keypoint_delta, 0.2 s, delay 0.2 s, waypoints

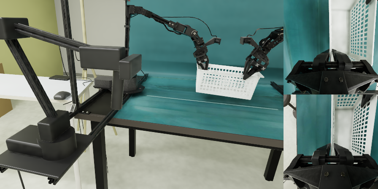R 486 236 905, -45 89 10, 22 0 98, 6. L 354 251 1068, 41 91 -11, -23 -1 -97, 2. Camera 398, 0 35 94, 100 -1 0

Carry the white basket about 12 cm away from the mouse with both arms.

R500497499497497507495498496 L502493500505499504503499495
